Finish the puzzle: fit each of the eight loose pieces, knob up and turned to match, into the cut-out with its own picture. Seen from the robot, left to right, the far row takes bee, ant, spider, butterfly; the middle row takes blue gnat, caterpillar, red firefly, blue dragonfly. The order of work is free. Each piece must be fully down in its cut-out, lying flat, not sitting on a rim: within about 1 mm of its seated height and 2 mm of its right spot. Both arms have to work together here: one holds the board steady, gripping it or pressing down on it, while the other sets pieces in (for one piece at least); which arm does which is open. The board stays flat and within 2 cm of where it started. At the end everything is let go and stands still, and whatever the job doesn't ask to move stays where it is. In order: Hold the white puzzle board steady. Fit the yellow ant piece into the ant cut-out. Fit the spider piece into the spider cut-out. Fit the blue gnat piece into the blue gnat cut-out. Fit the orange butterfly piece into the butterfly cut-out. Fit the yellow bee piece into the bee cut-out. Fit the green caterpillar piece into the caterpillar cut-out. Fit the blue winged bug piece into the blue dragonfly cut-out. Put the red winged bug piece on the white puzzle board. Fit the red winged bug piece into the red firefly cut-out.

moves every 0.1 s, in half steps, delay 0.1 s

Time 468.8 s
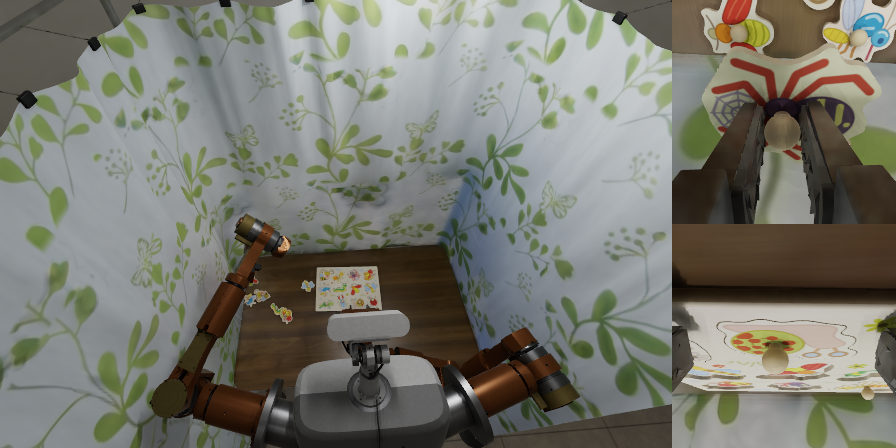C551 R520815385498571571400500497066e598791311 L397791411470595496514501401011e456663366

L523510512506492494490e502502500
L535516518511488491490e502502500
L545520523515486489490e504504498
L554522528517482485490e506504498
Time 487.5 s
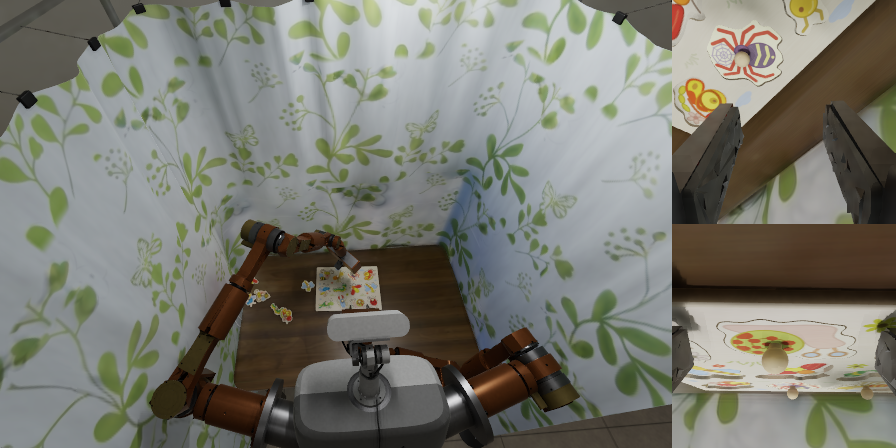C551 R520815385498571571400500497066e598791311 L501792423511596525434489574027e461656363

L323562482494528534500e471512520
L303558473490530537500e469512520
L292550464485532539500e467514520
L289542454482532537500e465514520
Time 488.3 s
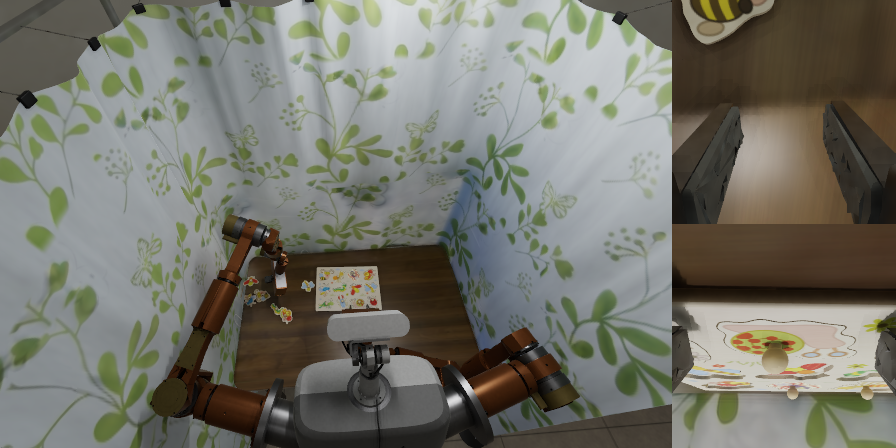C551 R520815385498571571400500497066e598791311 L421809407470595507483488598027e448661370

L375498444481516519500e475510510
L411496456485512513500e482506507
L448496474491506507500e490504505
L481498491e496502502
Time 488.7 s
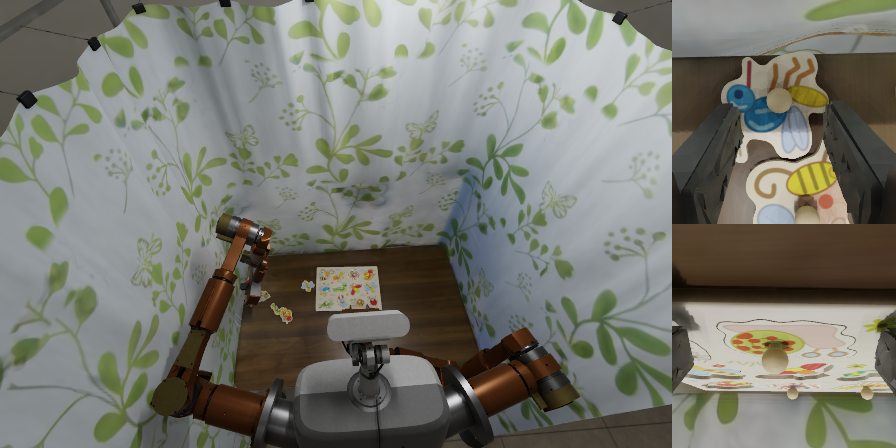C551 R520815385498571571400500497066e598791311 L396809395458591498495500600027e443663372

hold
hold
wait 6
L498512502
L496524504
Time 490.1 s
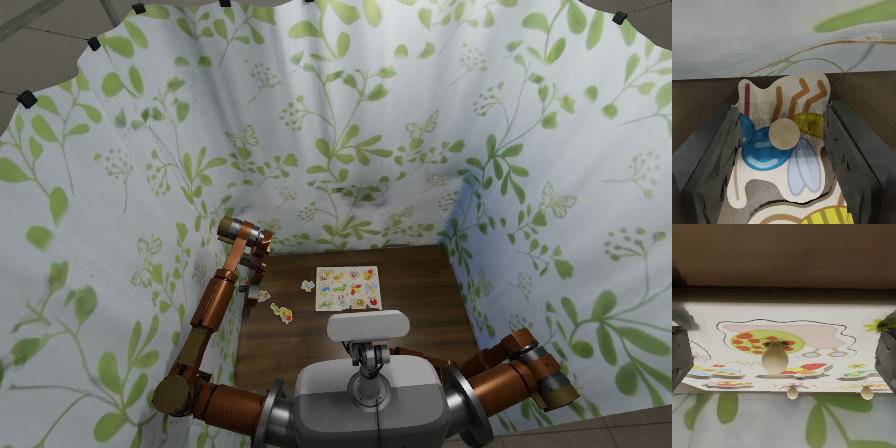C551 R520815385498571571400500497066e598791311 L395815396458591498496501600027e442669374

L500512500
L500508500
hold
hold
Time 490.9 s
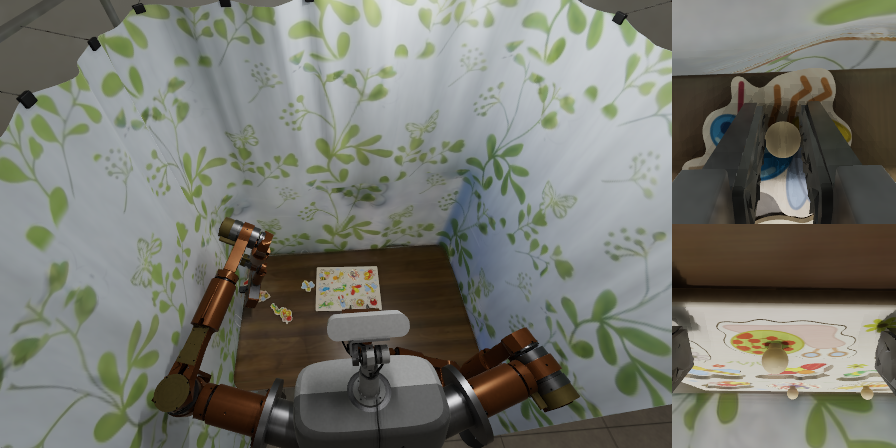C551 R520815385498571571400500497066e598791311 L395816396458591498495500600011e442669374

L500500500500500500490
L500494500
L500488500
L500458500
L500428502
L500418504
L500418504
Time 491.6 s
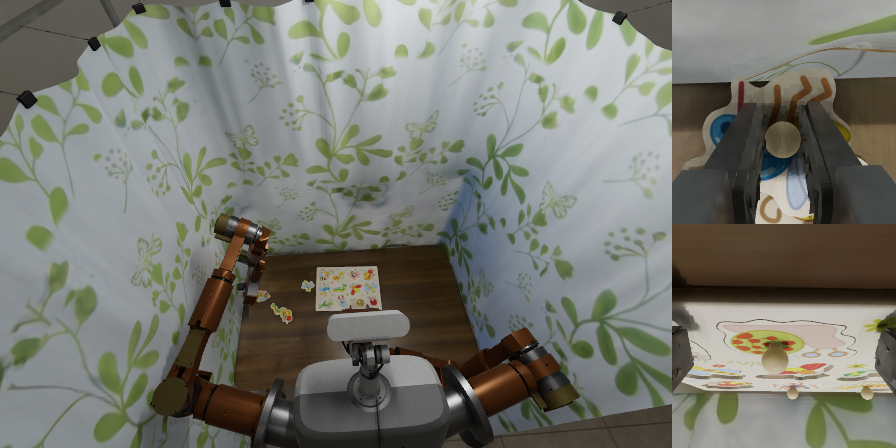C551 R520815385498571571400500497066e598791311 L395804396458591497495500600011e442661372

L502454502
L502488502
hold
hold
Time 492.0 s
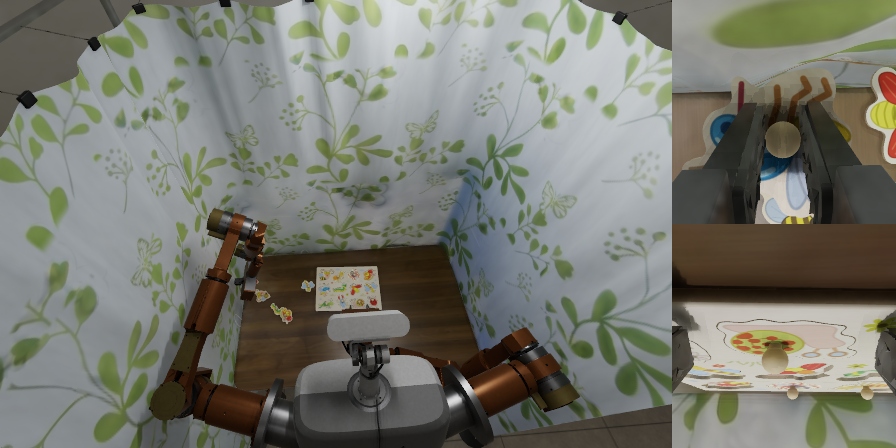C551 R520815385498571571400500497066e598791311 L395798396458591498495500600011e442654370

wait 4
L502500500500498498490e496500502
L508502503502492498490e496500502
L514506503504486498490e498502502
L524508502504482496490e500504502
L532510504506474494490e500504502
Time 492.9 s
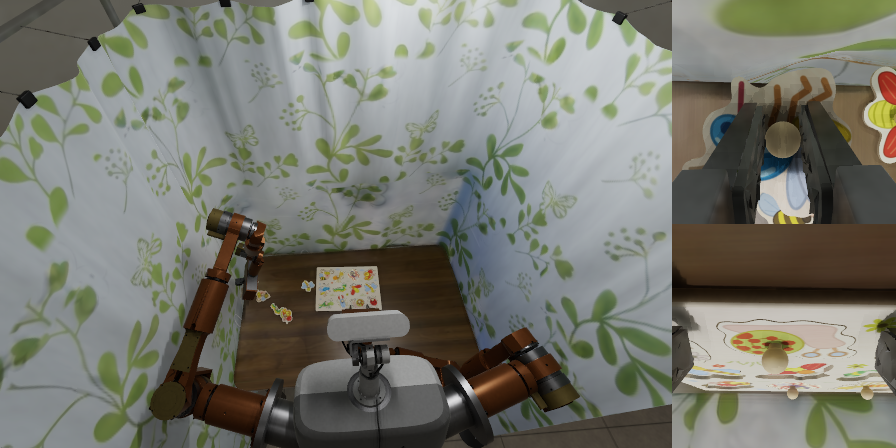C551 R520815385498571571400500497066e598791311 L396798397459591497487498599011e441654370

L538510505509468493490e500504502
L544512505511464493490e500506502
L550514505511460493490e500508504
L558514506509456491490e500508504
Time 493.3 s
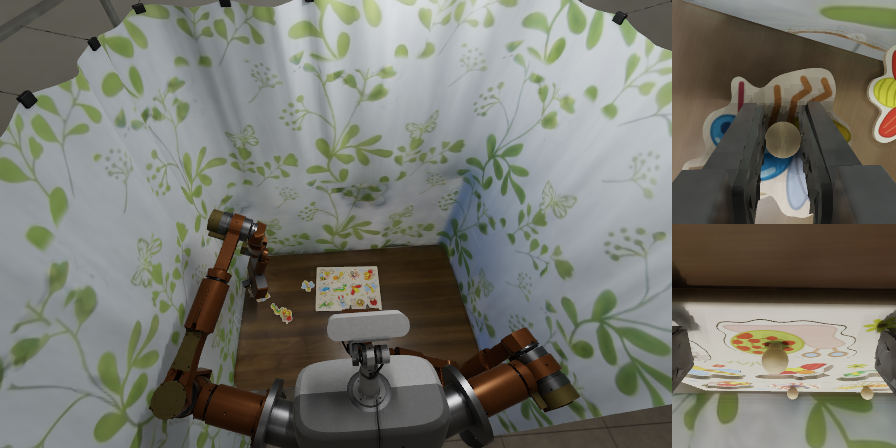C551 R520815385498571571400500497066e598791311 L407801398466594493458492591011e441655370

L564514506509452491490e500508504
L568512506509450491490e500508504
L572510505507446490490e500508504
L576510505507444490490e500510504
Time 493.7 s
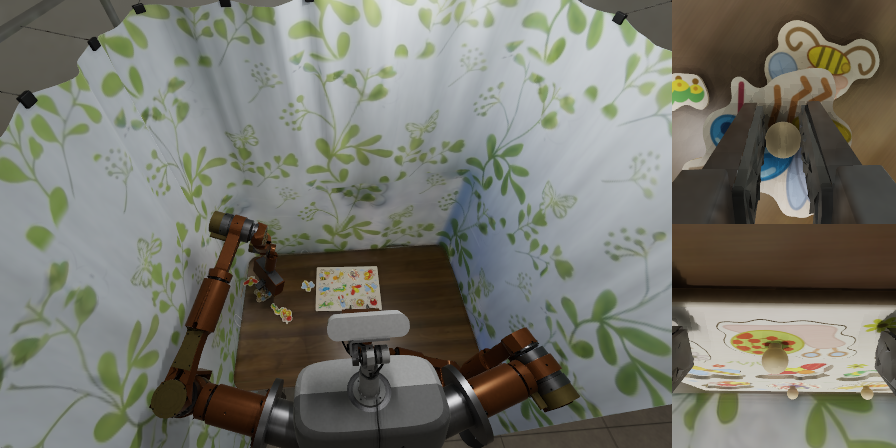C551 R520815385498571571400500497066e598791311 L419803399475596488430490570011e441657371

L580508505505444490490e500510504
L582504505503442488490e500510504
L584502504501442488490e500510504
L586498504497442490490e500512504
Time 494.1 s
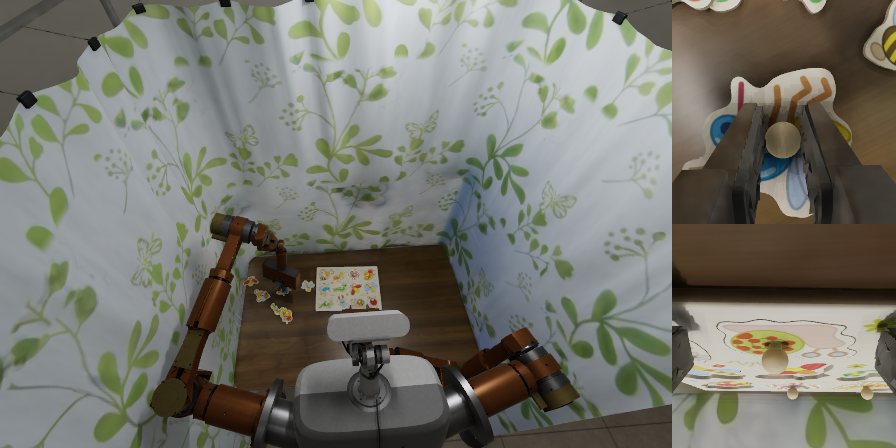C551 R520815385498571571400500497066e598791311 L437805400488598483406494532011e441659372

L586494506495442492490e500512504
L582492505493444491490e500512504
L580490505493448491490e498510504
L578488505491450491490e498510504
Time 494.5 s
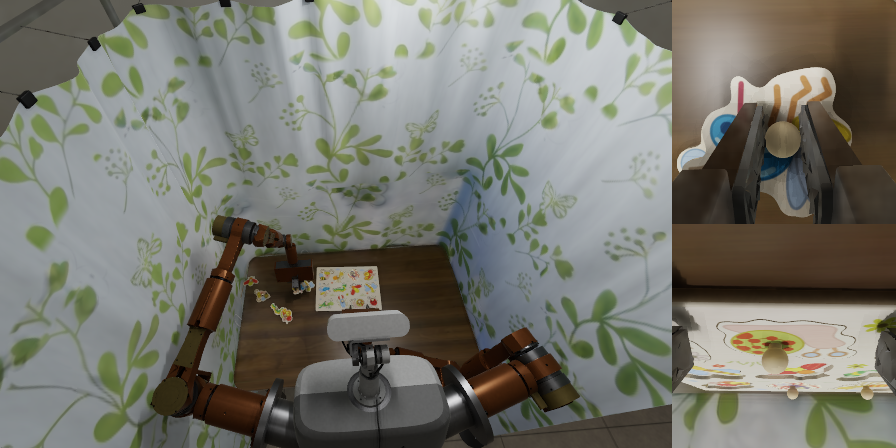C551 R520815385498571571400500497066e598791311 L455803401503597477401501488011e441661373

L574486503489454491490e500510504
L568484504488456493490e500508504
L564482504488460493490e500506502
L556482504488466493490e498506502
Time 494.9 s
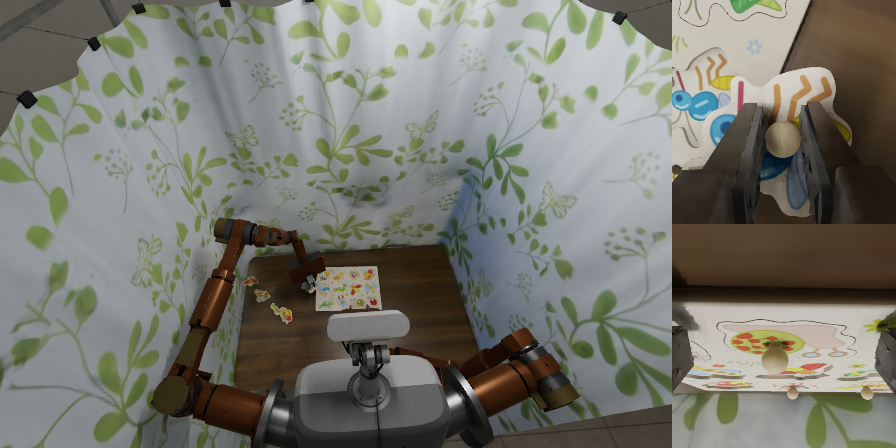C551 R520815385498571571400500497066e598791311 L471800401517595473411503454011e441663374

L548484505488470495490e498506502
L542486505490474495490e500506502
L534488502492480497490e500502502
L524490502494486498490e498502502
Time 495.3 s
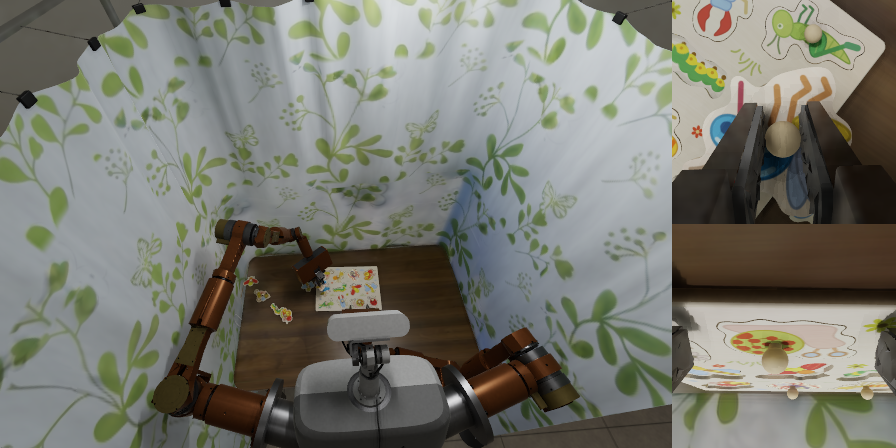C551 R520815385498571571400500497066e598791311 L481797402527592470424501435011e441664374

L512494501498492498490e498500500
L506496500e500500500
L502498502
hold
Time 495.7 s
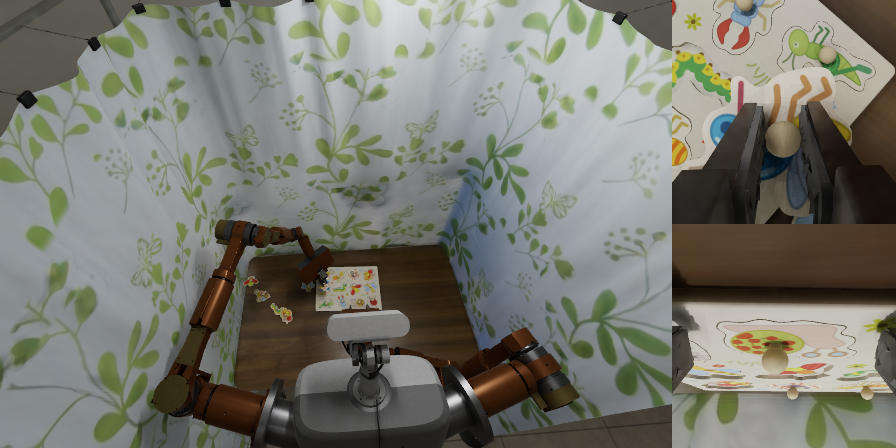C551 R520815385498571571400500497066e598791311 L483796402529591470427500432011e441665374

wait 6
L502512500
L502524502
L500528500
L500528500
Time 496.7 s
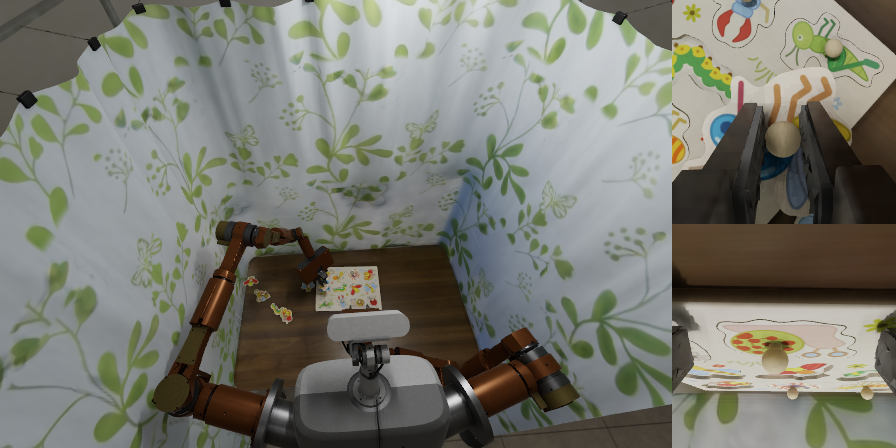C551 R520815385498571571400500497066e598791311 L483799403529591470428500431011e441668375

L502526500
L500524500
L500520500
L500518500
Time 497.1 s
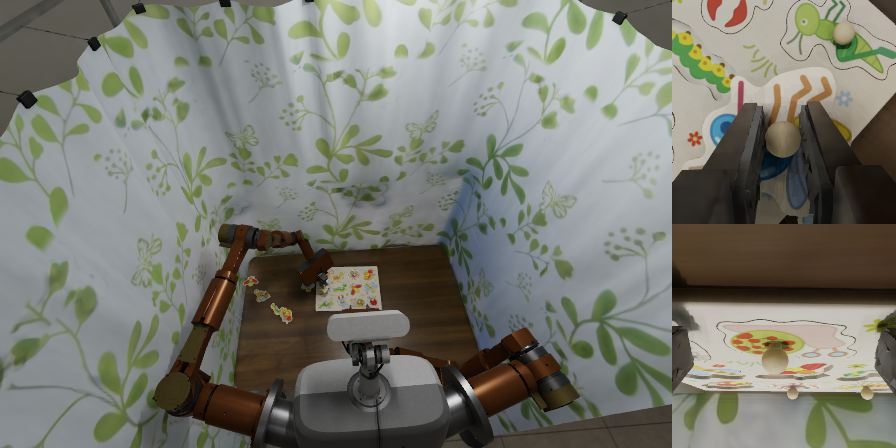C551 R520815385498571571400500497066e598791311 L483804403529591470428500431011e441672376

L500518500
L500516500
L502514500e512516497
L502512500e514514497
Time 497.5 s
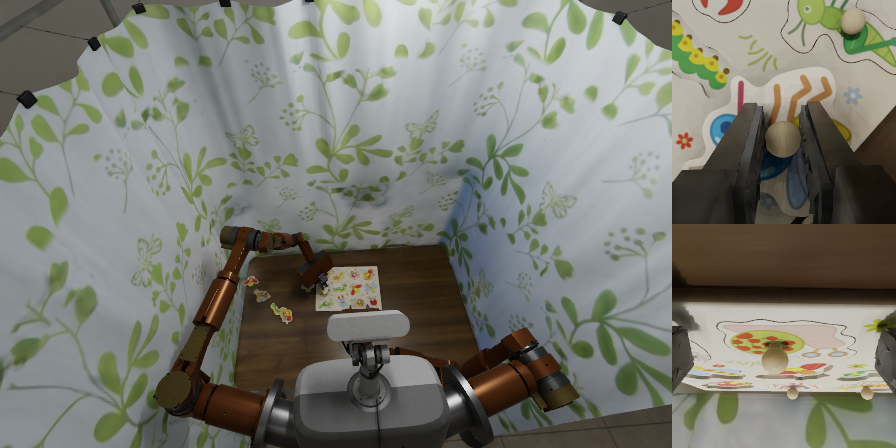C551 R520815385498571571400500497066e598791311 L483807404530591470428501431011e441675376

L500512500
L500512500
L500510500
L500508498
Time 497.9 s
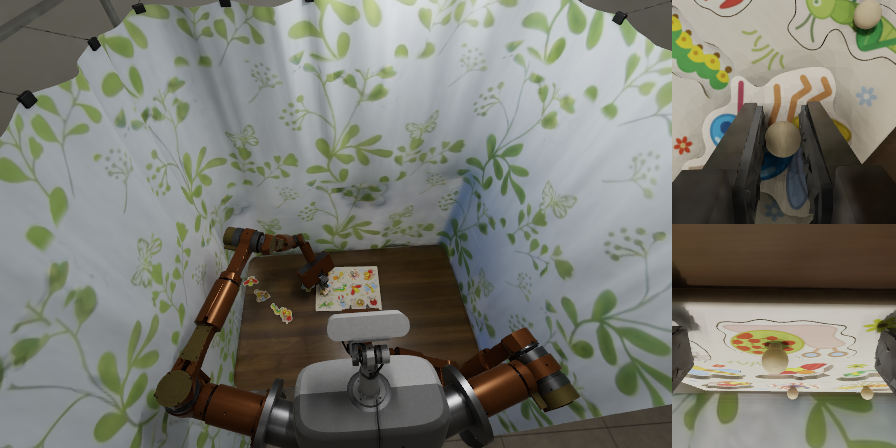C551 R520815385498571571400500497066e598791311 L483809404530591470428501431011e443677376

L500506498
L500506500498502498490
L500508500
L500508500e514506495
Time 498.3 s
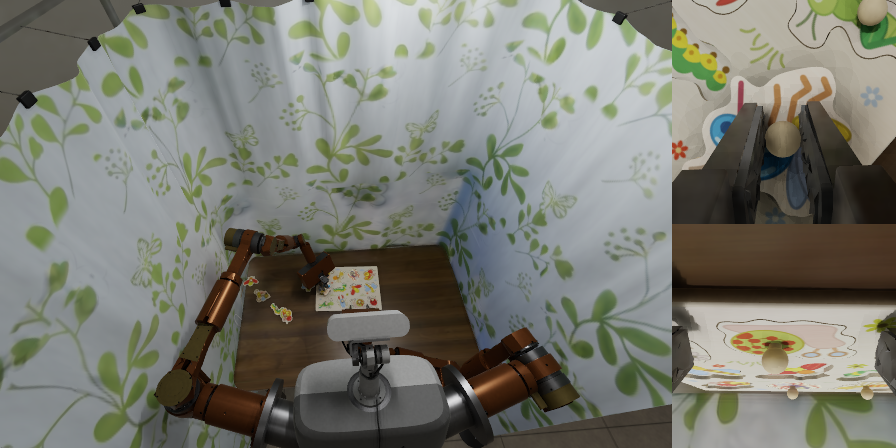C551 R520815385498571571400500497066e598791311 L484811404530590469427501431011e443679376

L500504500e516502495
L500504500
L500504500
L500506500
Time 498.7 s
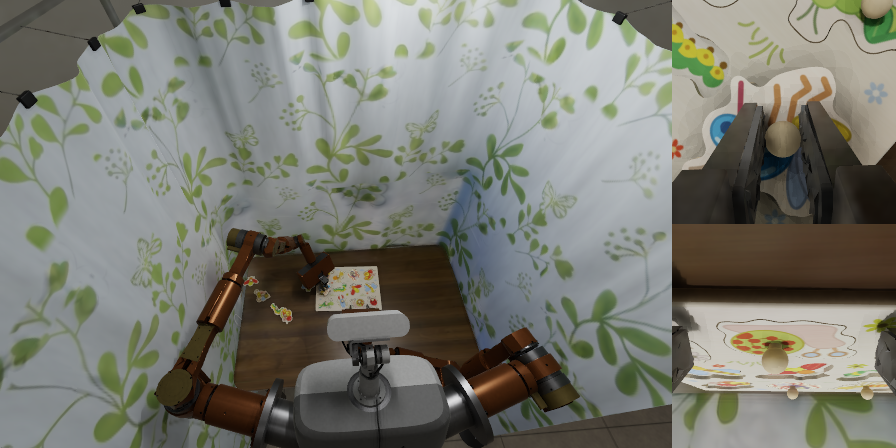C551 R520815385498571571400500497066e598791311 L483812404530590469427501431011e444680376

L500506498
L500504500
L500506500
L500506500
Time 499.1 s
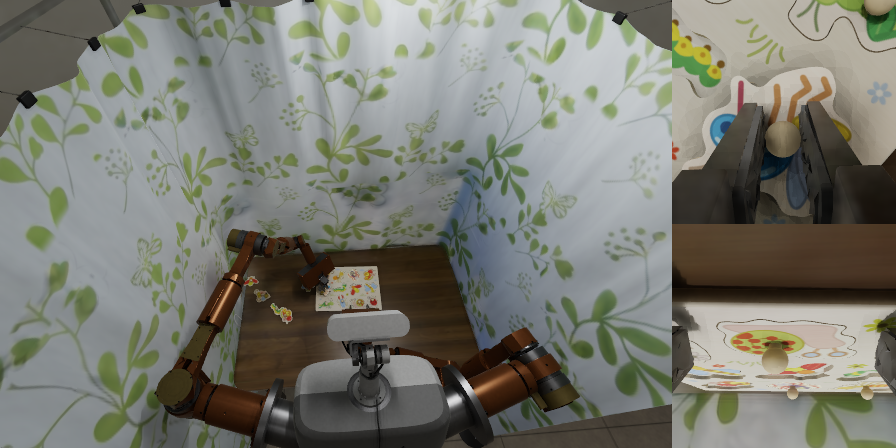C551 R520815385498571571400500497066e598791311 L483813404530590469427501431011e445681376

L500504500
L500504500e512502495
Le512500495
hold
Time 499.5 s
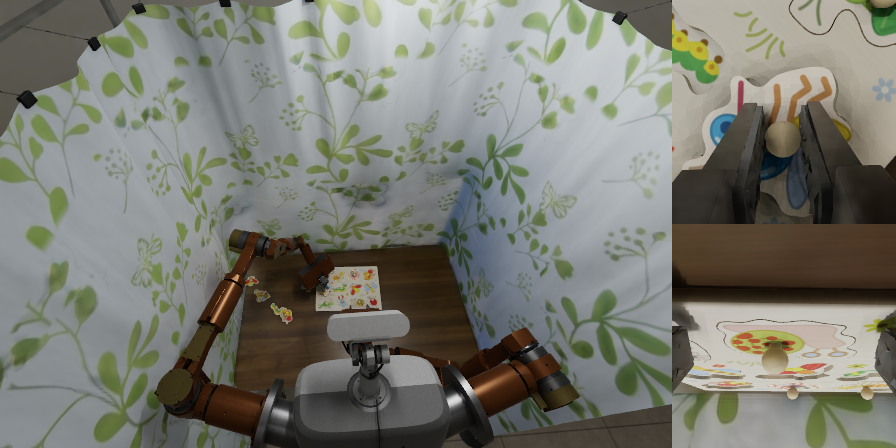C551 R520815385498571571400500497066e598791311 L483814404530590469427501431011e445682376

hold
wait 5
L498500498502500502490
L496500498
L496500500
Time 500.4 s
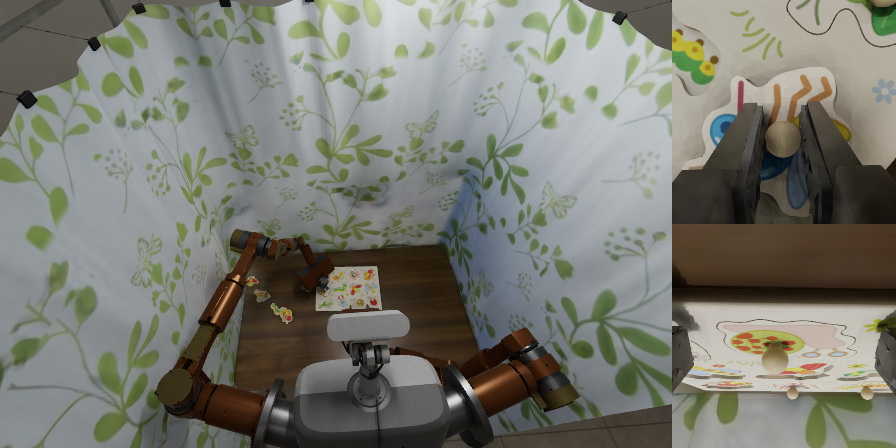C551 R520815385498571571400500497066e598791311 L483814404530590469427501431011e446682375

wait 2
L500502500
L500504500
L500504500
L500504498
L500504500
L500506500e512506495
L498506498e514506495
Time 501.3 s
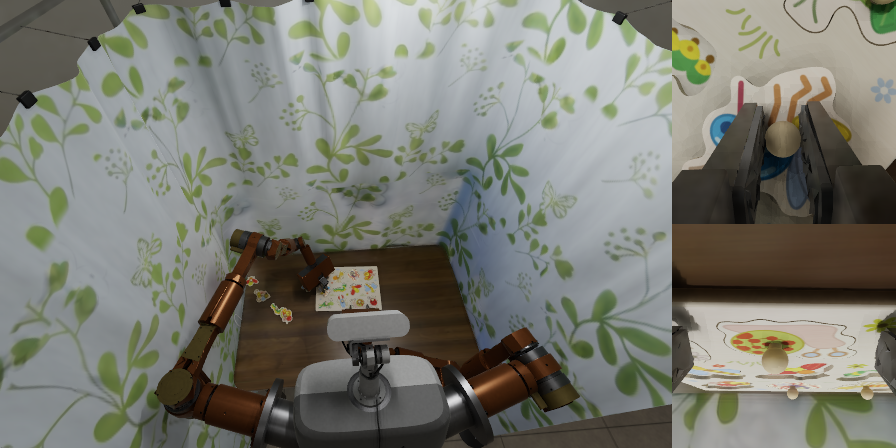C551 R520815385498571571400500497066e598791311 L483815404530591470427501431011e447682375

L500500500
L500500500
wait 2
L500500500
L500496500
L500496500
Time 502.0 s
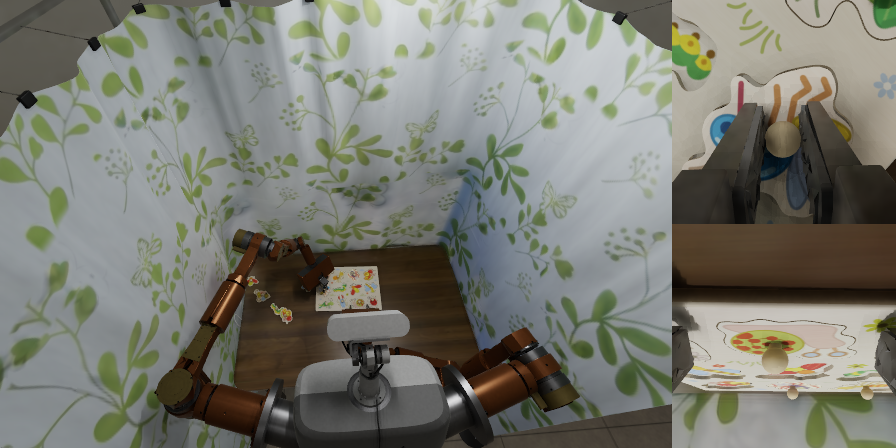C551 R520815385498571571400500497066e598791311 L483815404530591470427501431011e448683375

L500496498
hold
hold
L500500498
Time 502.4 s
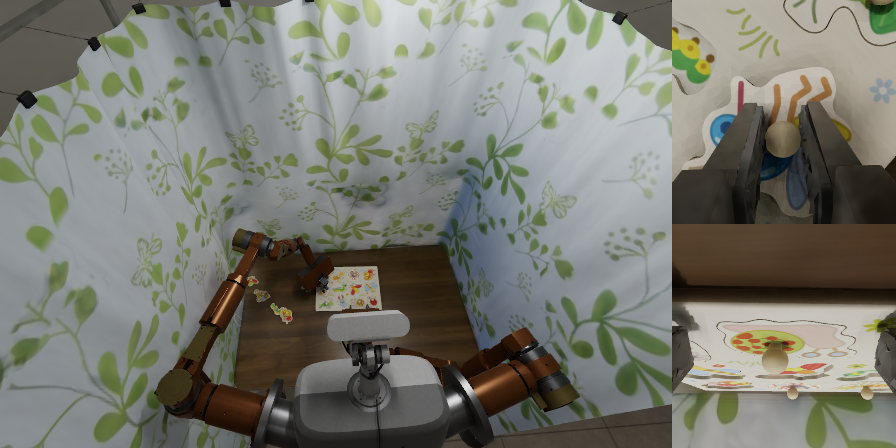C551 R520815385498571571400500497066e598791311 L483814404530591470428501431011e448682375

L500502498
L500504500
hold
L500502498
L498504498
L500504500e508510497
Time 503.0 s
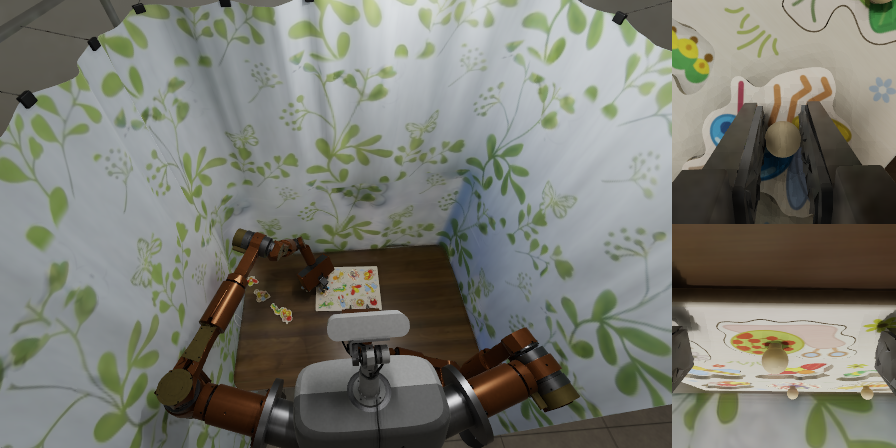C551 R520815385498571571400500497066e598791311 L483815404530591470427501431011e448682375

L500506500e510510497
L500506498
L500504498
hold
